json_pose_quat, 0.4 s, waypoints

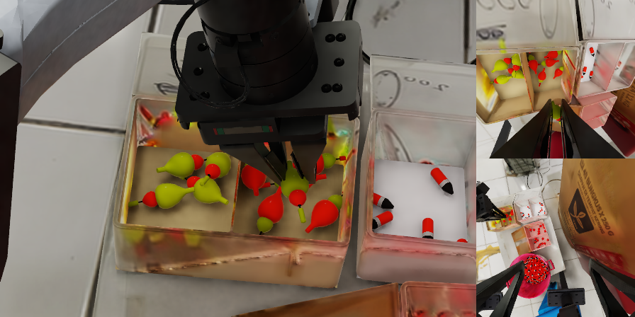R 279 -181 306, 45 -2 -89, -1 -100 1, 98. L 440 60 91, 2 -26 -96, 20 -94 26, 15. Camera 0 -3 703, 57 13 -81, 30 -95 6
{"right": {"position": [0.279, -0.181, 0.306], "rotation": [0.008, 0.972, -0.004, 0.233], "gripper": 0.098}, "left": {"position": [0.440, 0.060, 0.091], "rotation": [0.134, 0.986, 0.101, -0.002], "gripper": 0.015}}

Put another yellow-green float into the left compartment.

{"left": {"position": [0.429, 0.101, 0.100], "rotation": [0.069, 0.992, 0.105, -0.010], "gripper": 0.010}}
